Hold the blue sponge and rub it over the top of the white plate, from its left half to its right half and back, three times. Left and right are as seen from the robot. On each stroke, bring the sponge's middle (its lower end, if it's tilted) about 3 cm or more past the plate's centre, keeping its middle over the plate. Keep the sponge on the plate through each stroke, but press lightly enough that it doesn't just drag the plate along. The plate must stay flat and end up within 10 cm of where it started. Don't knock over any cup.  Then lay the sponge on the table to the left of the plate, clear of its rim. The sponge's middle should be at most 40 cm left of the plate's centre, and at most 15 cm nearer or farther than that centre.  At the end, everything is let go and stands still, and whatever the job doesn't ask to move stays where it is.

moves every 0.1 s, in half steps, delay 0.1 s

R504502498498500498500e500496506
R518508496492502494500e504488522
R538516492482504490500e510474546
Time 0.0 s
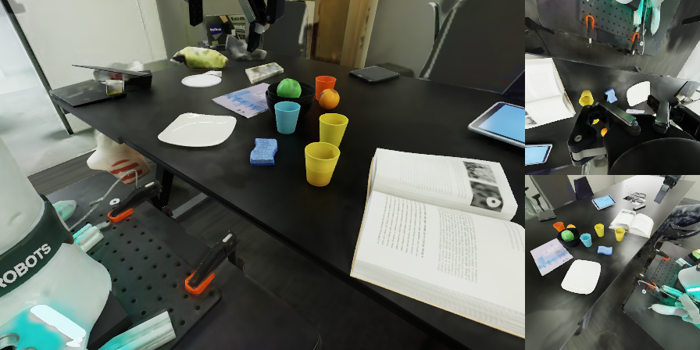C536 R487520355485594529414473543089e413429256

R564526490470506482500e518458578
R588536490458506476500e532446614
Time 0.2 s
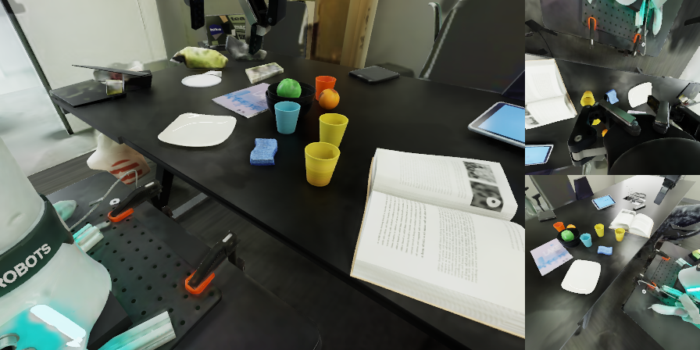C536 R489521354488596525413478545089e413427259

R606546498450504472500e552438644
R614558512446502472500e576436668
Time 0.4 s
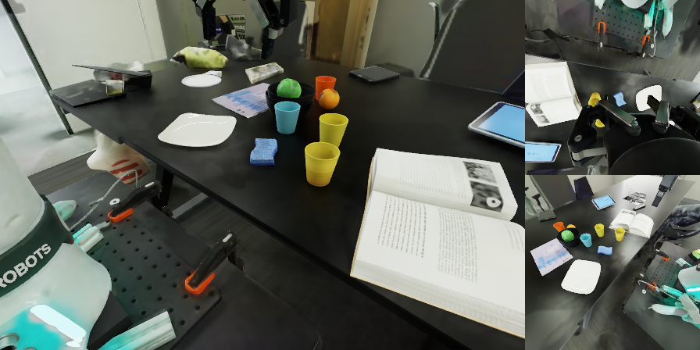C536 R495524352496599514413489548089e415424266

R614574530446496474500e602444682
R608590552450490478500e626458690
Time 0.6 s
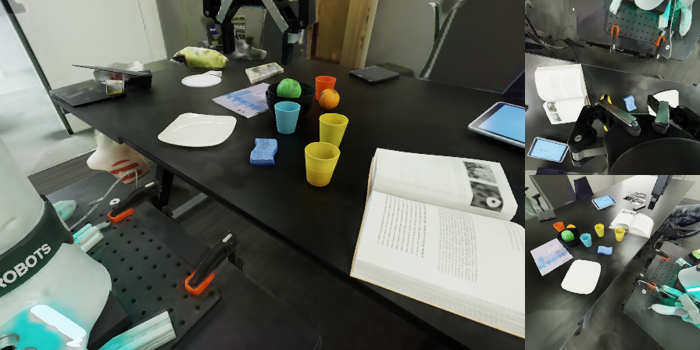C536 R502528353504600500412503548089e419420277

R594610574456484484500e650476688
R576628598464480492500e668496678
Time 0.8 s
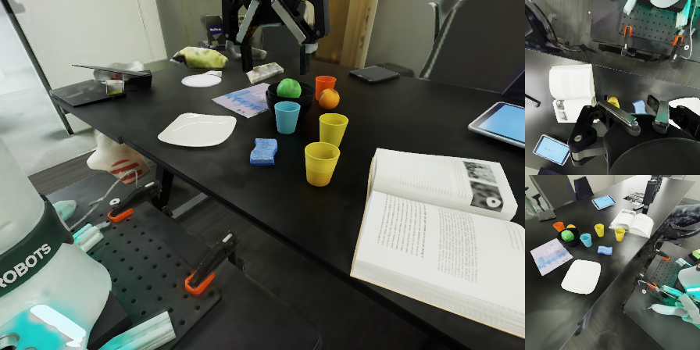C536 R509535356510599488411514543089e427417289

R554642620474476498500e684518662
R530650640486476504500e690540640
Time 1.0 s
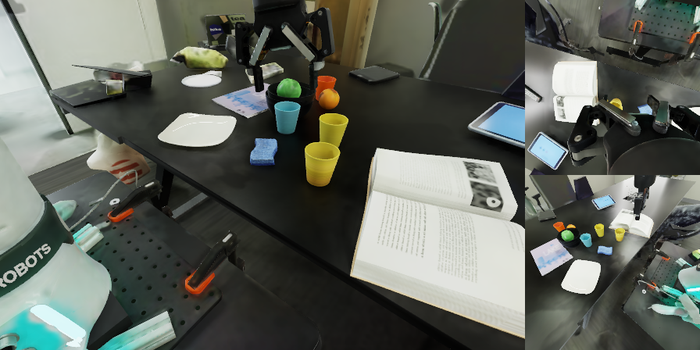C536 R512545362513597480409519536089e437417300

R506650654498476508500e690558618
R484640666510478514500e684572592
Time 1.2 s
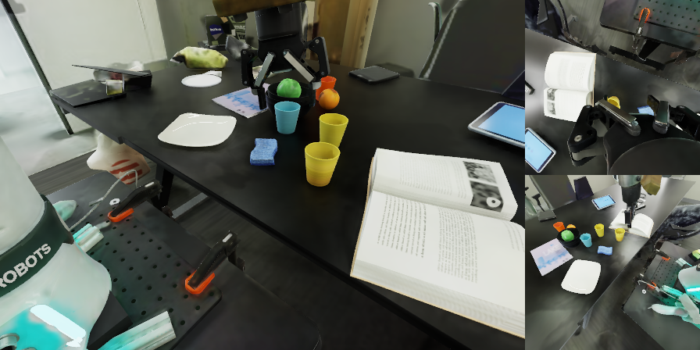C536 R512556371514596478406520528089e450420309

R468622672520482518500e676580566
R462598668526488520500e662584544
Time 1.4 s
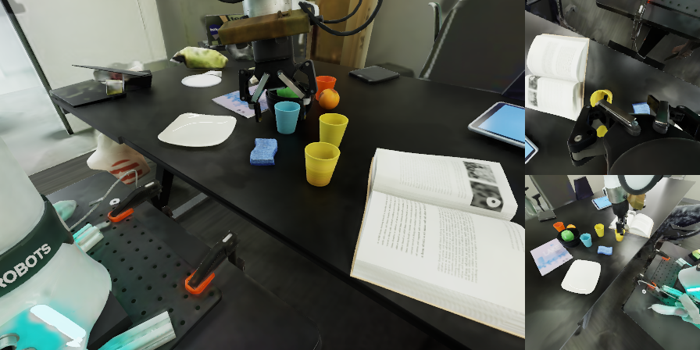C536 R508566383511598481404516522089e461424315

R462572658530492520500e642582526
R466548640530496518500e620576514
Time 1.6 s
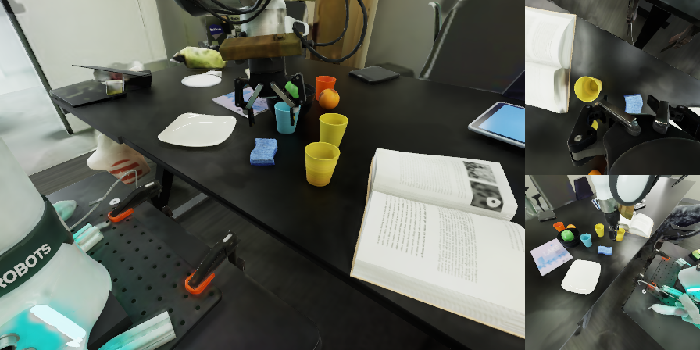C536 R504572394507599488402510520089e471429318

R474530616526498516500e594564504
R486516584520500512500e566548500
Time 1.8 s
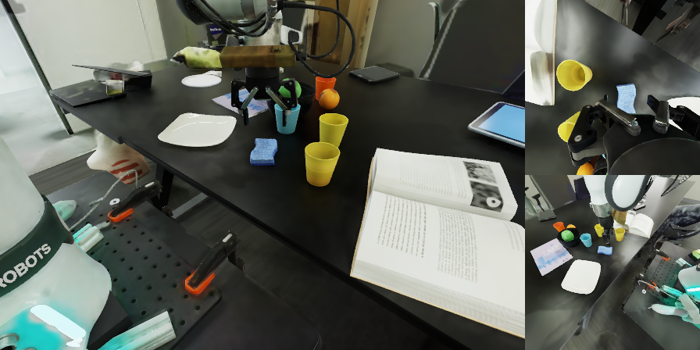C536 R501575402503600494402504519089e478434319

R498506554512502506500e542530498
R504500532508502502500
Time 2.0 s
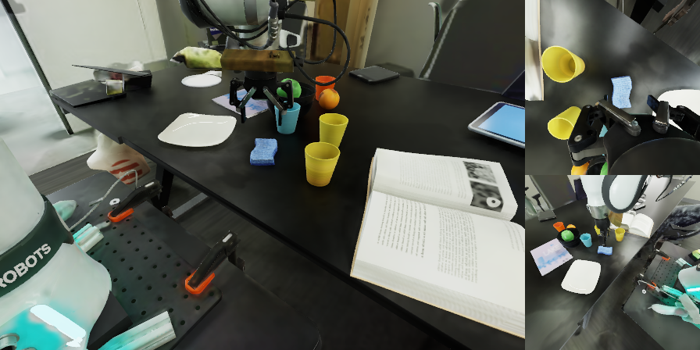C536 R500577407500600497402500519089e482437319

R508496520
R508494514
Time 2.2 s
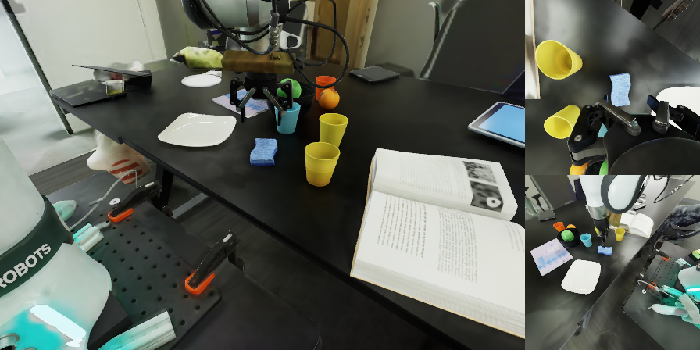C536 R500577408499600498402500519089e483438319

R508492512
R508494510
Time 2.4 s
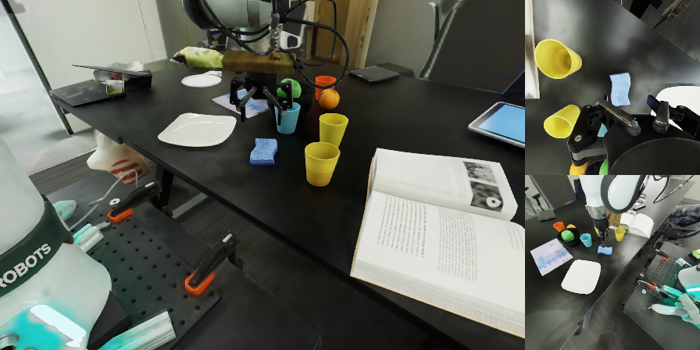C536 R500577408500600499402500519089e483438319

R506496508
R504498506
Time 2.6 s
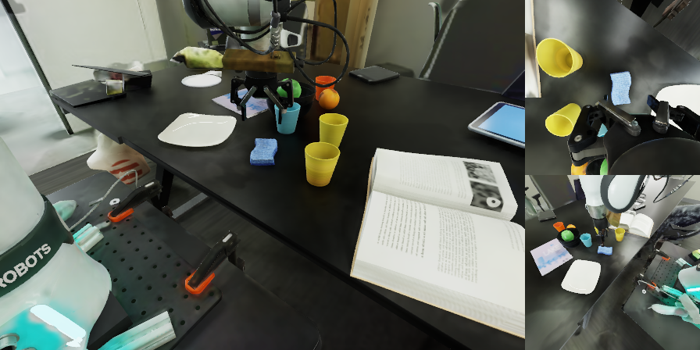C536 R501576409500600499402500519089e483438319

hold
hold
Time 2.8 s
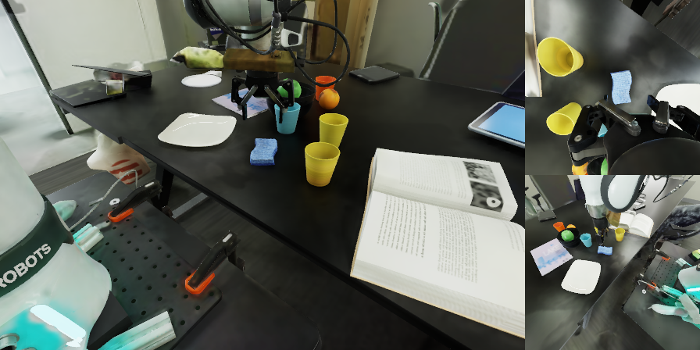C536 R501576409500600500402500520089e484438319

hold
hold
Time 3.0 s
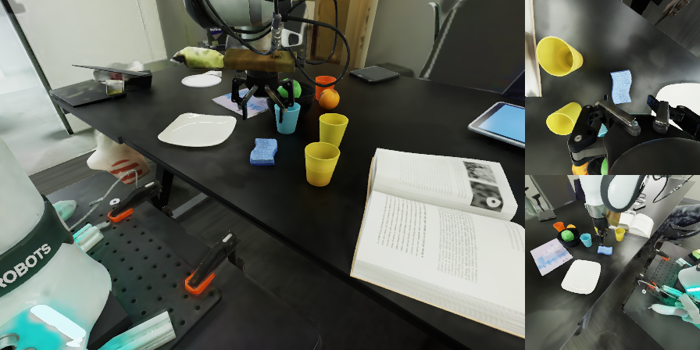C536 R501576409500600500402500520089e484438319

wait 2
R502530502
R504560506
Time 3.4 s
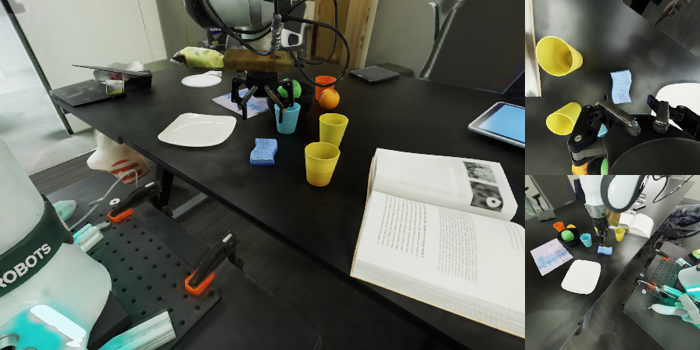C536 R501576409500600500402500520089e484439319

R504566506500498500500
R502584508
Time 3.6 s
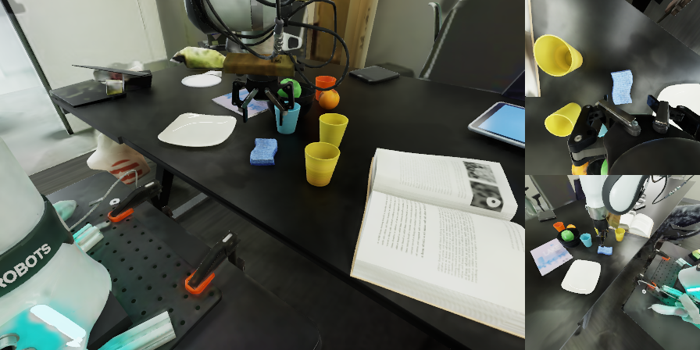C536 R501581409501600500402501519089e486441320

R502592510498496502500
R502578510
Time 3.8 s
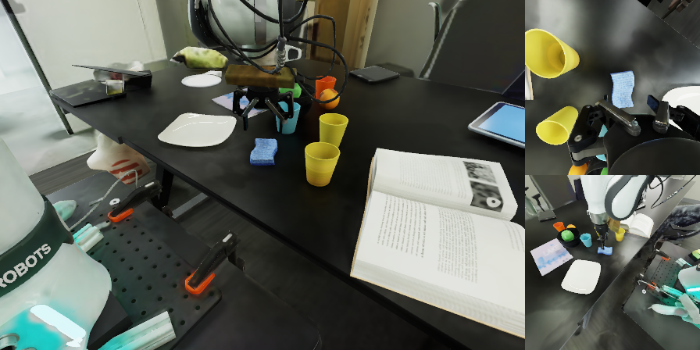C536 R501587409500600500402500519089e489444322

R502566510
R504554510
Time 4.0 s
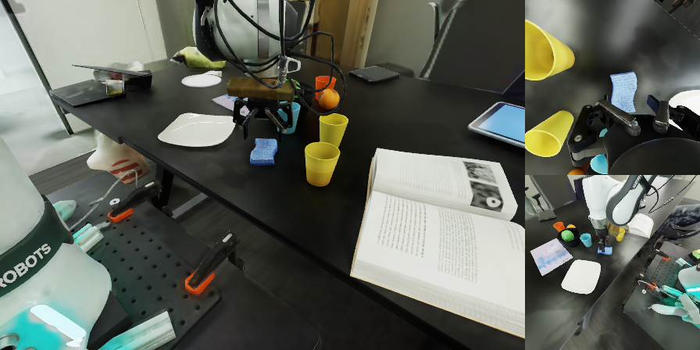C536 R501592409499600500402499518089e491448324

R506540508
R508530506
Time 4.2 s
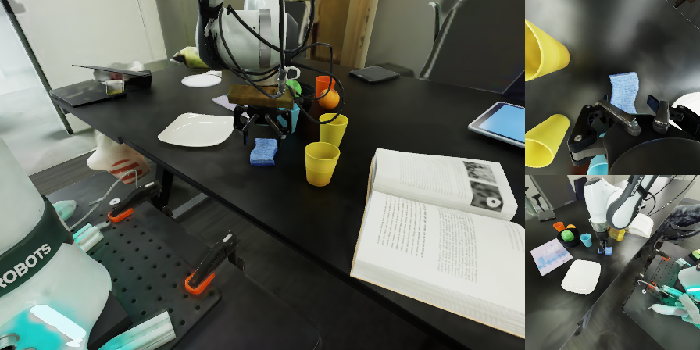C536 R501596410498600500402498518089e493450325

R506518506
R506510504
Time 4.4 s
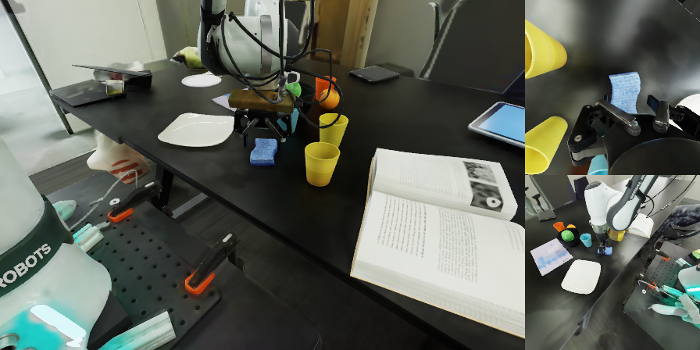C536 R501597410498600500402498518089e493452326

R506506502
R506504502
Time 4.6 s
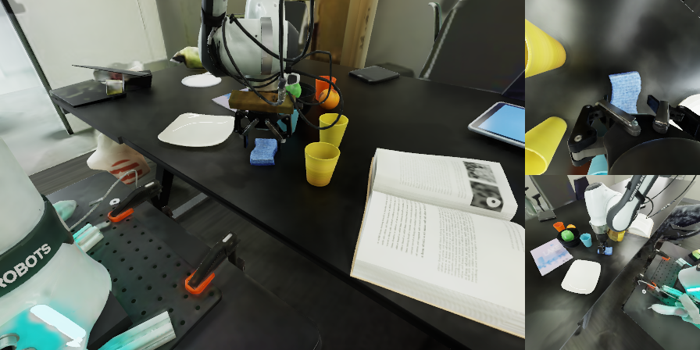C536 R501597410498600500402498518089e493452326

R506504500500498496460
R506504500500498496460
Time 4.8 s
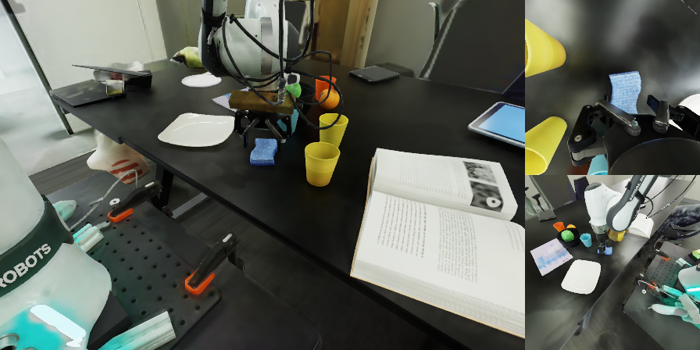C536 R501597410498600500402498518087e493452327

R504504500498498496460
R504500500498498496460
